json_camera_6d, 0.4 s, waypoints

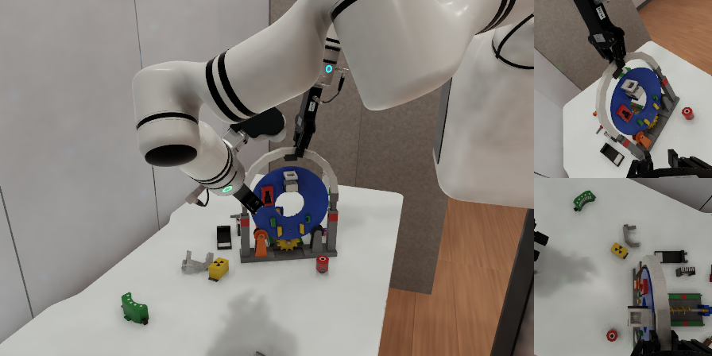R 65 -56 860, -20 92 33, -13 -36 92, 17. L -31 34 699, 19 27 94, 68 66 -32, 25. Camera 515, 0 -93 -37
{"right": {"position": [0.065, -0.056, 0.860], "rotation": [-0.971, -0.147, -0.190, -0.125, -0.364, 0.923], "gripper": 0.017}, "left": {"position": [-0.031, 0.034, 0.699], "rotation": [0.707, -0.705, 0.056, 0.681, 0.657, -0.324], "gripper": 0.025}}

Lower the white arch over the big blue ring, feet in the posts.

{"right": {"position": [0.065, -0.048, 0.863], "rotation": [-0.968, -0.152, -0.198, -0.132, -0.364, 0.922], "gripper": 0.000}, "left": {"position": [-0.031, 0.034, 0.699], "rotation": [0.708, -0.704, 0.056, 0.680, 0.658, -0.324], "gripper": 0.024}}
